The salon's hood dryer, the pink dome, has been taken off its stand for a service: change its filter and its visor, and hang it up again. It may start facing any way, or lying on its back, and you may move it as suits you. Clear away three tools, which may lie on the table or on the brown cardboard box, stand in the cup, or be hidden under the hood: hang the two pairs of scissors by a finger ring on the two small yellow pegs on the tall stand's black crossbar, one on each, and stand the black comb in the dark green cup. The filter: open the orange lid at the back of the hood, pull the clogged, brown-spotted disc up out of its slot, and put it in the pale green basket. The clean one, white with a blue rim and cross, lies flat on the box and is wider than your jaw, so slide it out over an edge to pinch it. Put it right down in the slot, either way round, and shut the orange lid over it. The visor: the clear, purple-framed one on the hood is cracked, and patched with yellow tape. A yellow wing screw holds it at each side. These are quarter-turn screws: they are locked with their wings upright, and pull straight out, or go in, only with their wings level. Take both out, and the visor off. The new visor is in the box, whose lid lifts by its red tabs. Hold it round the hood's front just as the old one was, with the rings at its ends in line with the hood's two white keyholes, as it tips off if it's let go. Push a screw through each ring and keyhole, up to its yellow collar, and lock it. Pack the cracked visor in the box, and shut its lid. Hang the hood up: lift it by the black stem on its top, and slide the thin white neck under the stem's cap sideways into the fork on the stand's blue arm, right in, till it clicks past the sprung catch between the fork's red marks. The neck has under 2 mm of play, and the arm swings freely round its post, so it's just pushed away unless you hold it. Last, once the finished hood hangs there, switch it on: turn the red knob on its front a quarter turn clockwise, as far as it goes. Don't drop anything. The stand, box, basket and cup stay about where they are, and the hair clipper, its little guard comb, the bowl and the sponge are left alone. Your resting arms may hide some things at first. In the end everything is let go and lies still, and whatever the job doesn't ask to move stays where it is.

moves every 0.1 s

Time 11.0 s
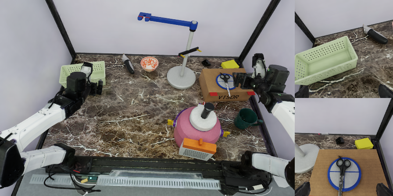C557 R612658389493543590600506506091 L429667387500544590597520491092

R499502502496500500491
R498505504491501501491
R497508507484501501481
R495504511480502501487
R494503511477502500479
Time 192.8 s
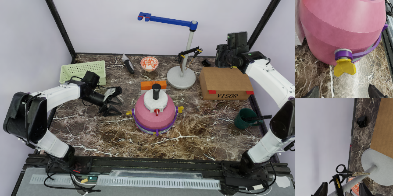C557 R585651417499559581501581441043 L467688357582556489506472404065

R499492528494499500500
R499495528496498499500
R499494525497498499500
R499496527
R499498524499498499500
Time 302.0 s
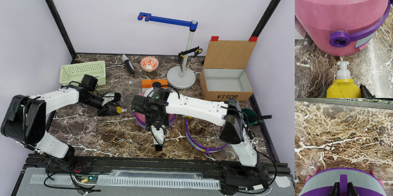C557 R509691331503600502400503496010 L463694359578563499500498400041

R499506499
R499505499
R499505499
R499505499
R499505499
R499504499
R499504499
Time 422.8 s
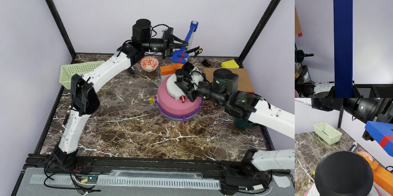C557 R530638363427527563560480577026 L539623394600500496500400502018

R527490499503499500490 L497501498
R530488503500501503490 L497501498
R528490507497502504490 L497501498
R521494506495501504490 L497501498
R519494510492502505490 L497501498
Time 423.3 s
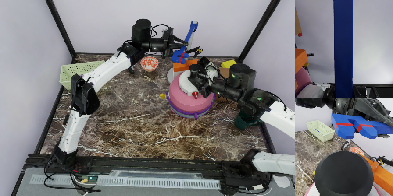C557 R542635366431528566564481575026 L539623394600500496500400502018

R515489509492502507490 L497501497
R512483508492501509490 L497501497
R506478505495500509490 L497501498
R500476506495499510490 L497501498
R496479507494498511490 L497501498
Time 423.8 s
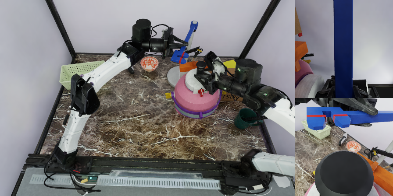C557 R549635370433532567568491572026 L539623394600500496500400502018

R494484506494498510490 L497501497
R490489506495498507490 L497501497
R487492505496498506490 L497501498
R484491504497497505490 L497501498
R484490505499498505490 L497502498
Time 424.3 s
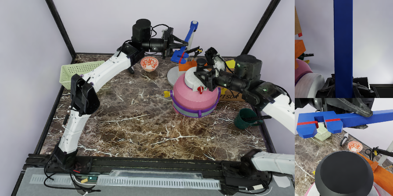C557 R549635372433534566569497572026 L539623394600500496500400502018

R483488504499498506490 L497501498
R484487503500498506490 L497501498
R487486503500498506490 L497501498
R490485503501499506490 L497501497
R491484503502499506490 L497501498
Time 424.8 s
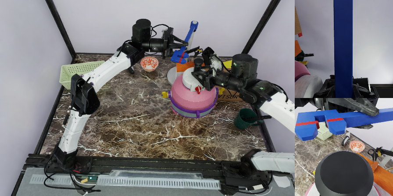C557 R547636372432535565568498573026 L539623394600500496500400502018

R492484502502499506490 L497501498
R492484502502499506490 L497501498
R492485502502499505490 L497501498
R493487501502499505490 L497501497
R495490501502499503490 L497501497
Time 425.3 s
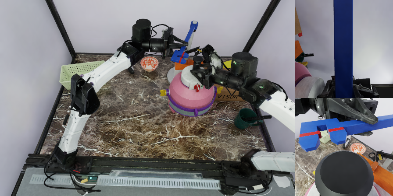C557 R545633373431533565568500573026 L539623394600500496500400502018

R498494500 L497501497
R499497500 L497501498
L497502498
L497502498
L497501497
R494497501 L498501498
R489495502 L499500499
R490495502
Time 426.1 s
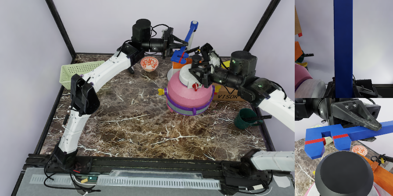C557 R542632373429531563567500575026 L539623394600500496500400502018

R491496503
R494497505
R494498507501504500490
R496498506501504500490
R497499506501503500490
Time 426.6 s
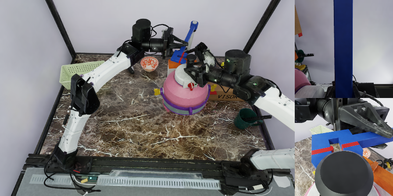C557 R538631373428531562566500575026 L539623394600500496500400502018

R498497507501503501490
R496496508501503501490
R495496507502504501490
R497496505502503501490
R499496503502503501490
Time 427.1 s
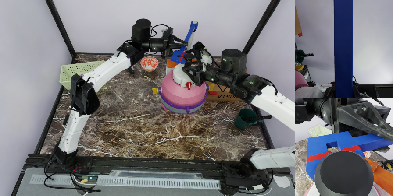C557 R537632375429532563567501574026 L539623394600500496500400502018

R500495502
R500495502
R501495502
R501496502
R500495502
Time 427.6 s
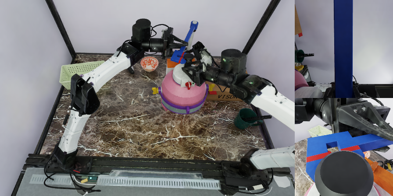C557 R536632375430532564567501574026 L539623394600500496500400502018

R501495502
R501496502
R501496502
R500496502
R499499502
R498501502
R497504502
R496507502
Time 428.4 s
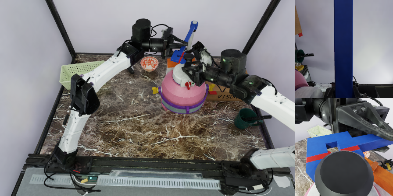C557 R536632375430532564568500573026 L539623394600500496500400502018

R497507502
R497507503
R497507503
R495507504
R492507505
R490507506
R488507506 L501499498
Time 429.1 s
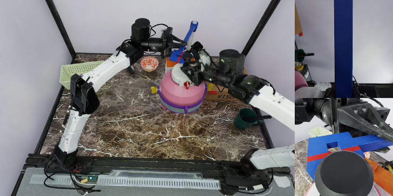C557 R535632376430531565568500573026 L538623394600500495500400502018

R490507505 L503499498
R493507505 L504499498
R495507504 L505499498
R496507504 L504500499
R497507503 L504500500
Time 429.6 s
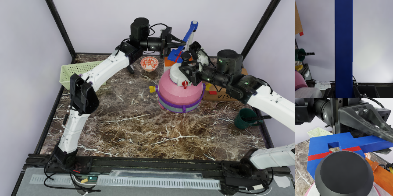C557 R534632376430530565568500573026 L537623394600501494501400502018

R497507503 L504500500
R497507503 L504500500
R498507503 L504500499
R498507503 L505500499
R498507503 L505500499
R498510503 L505500500
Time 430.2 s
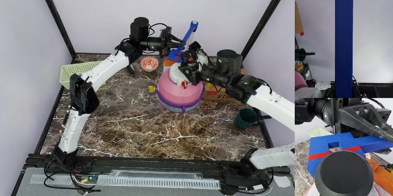C557 R533632376430529565568500574026 L537623395600501494501400502018

R498513504 L504500499
R498513504 L504500499
R499513503 L504500499
R495513505 L504500499
R492513506 L504500499
R490513507 L505500499
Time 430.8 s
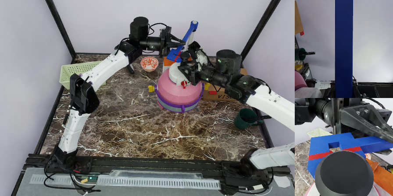C557 R532632377429529565568500574026 L536623395600501494501400502018

R489512507 L506500498
R488513507 L507500498
R487512507 L508500497
R489513507498500498490 L509500497
R491513506498500498490 L511500496
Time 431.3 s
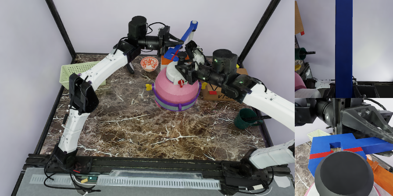C557 R530632378429528565568500573026 L535622396600501493501400502018

R494513505498500498490 L512500495
R495513504498500498490 L513500494
R495513504498500498490 L513500494
R495513503498500498490 L513500494
R495513503498500498490 L513500494
R495513503498500498490 L513500494
R495513503498500498490 L513500494
R497515504498500498490 L513500495
R499517505498500498490 L513500495
R499517505498499498490 L513500495
R499517505498500497490 L513500494
R495517506498500497490 L513500494
R492517507498500497490 L513500494
R490517509498500497490 L513500495
R488517509498500497490 L513500494
R486518509498500497490 L514501493
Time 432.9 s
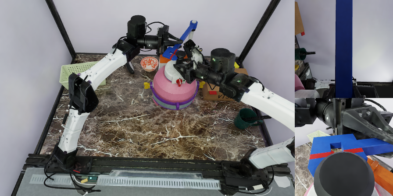C557 R528631379429527565568500573026 L533622397600501493501400503018

R486518508497500497490 L516501492
R488518507497500497490 L517501491
R490519506497499497490 L518501490
R493519505497499497490 L519502489
R494519504497499497490 L520502488
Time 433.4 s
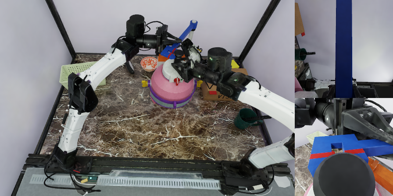C557 R526631380430527566568499573026 L532622398600501494501400503018

R494519504497499497490 L520502488
R495519504497499497490 L520502488
R495519504497499497490 L520502489
R495519504497499497490 L520502489
R496517503497500497490 L519502489
R500513500498500497490 L513502491
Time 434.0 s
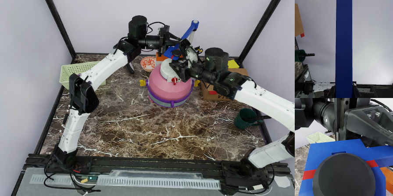C557 R524632382429526566568500573026 L535622397600501496501400504018

R502515498497500496490 L511503492502502498490
R502515498497500496490 L511503492502502498490
R502515498497500496490 L511503492502502498490
R502513496496500495490 L509504490502502499490
R502512495495500494490 L508505487502502498490
R502511493494500493490 L508505487502502498490
R502509492493500491490 L509505488502502499490
R502508493494500492490 L510504489502502499490
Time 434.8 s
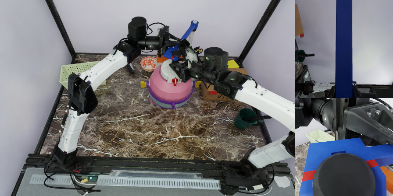C557 R525633381430529565568500573026 L535622396600500497500400503018

R501508495495499494490 L509504489502502499490
R500507496497499496490 L509504489502503499490
R500507496497499496490 L509504489502503499490
R499507496497499497490 L509504489502503499490
R500507496497499497490 L509504489502503499490
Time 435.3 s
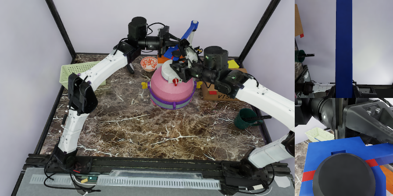C557 R525633381431532565569500572026 L535622396600500497500400503018

R499507496498499497490 L509504489502503500490
R499507496498499497490 L509504489502503499490
R499507497498499497490 L509504489502503499490
R499507497498498498490 L509504489502503499490
R499507497498498498490 L509504489502503499490
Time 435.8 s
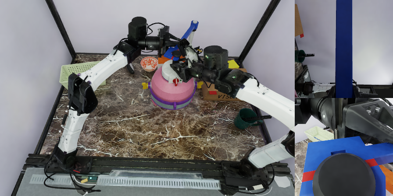C557 R525633381432533565569500572026 L535622396600500497500400503018

R499506497 L509504489502503500490
R499506497 L509504489502503500490
R499506497 L509504489502503499490
R499506497 L509504489502503499490
R499506497 L509504489502503499490
R499506497 L509504489502503499490
R499506498 L509504489502503500490
R499506498 L509504489502503499490
R499506498 L509504489502503499490
R499505498 L509504489502503499490
R499506498 L509504489502503499490
R499505498 L509504489502503499490
R499505498 L509504489502503499490
R499505498 L509504489502503499490
R499505498 L509504489502503499490
R499502498 L508503488502503499490
R499498498 L507503487502503499490
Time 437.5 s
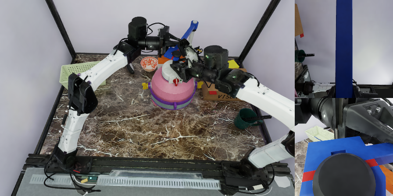C557 R525633381432534565569500573026 L535622396600500497500400503018

R499498498 L507503487502503499490
R499498499 L508503487502502500490
R495498501 L510502486502502500490
R490498504 L511502486502502500490
R491498504 L511502486502502500490
